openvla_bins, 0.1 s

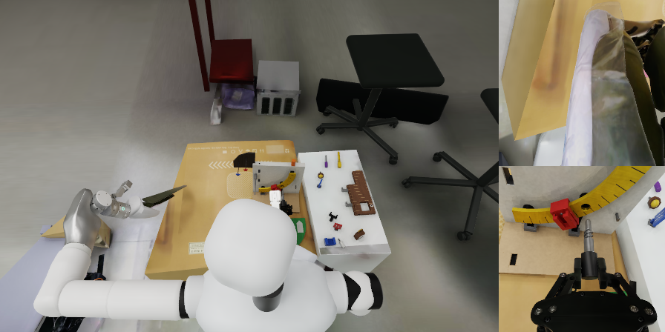R 142 166 1305, 19 -40 90, 96 -11 -25, 19. L -390 211 1240, 48 31 82, 82 -48 -30, 70. Camera 1250, -1 -56 -83

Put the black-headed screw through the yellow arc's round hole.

128 124 129 128 128 127 0 128 128 128 128 128 128 255
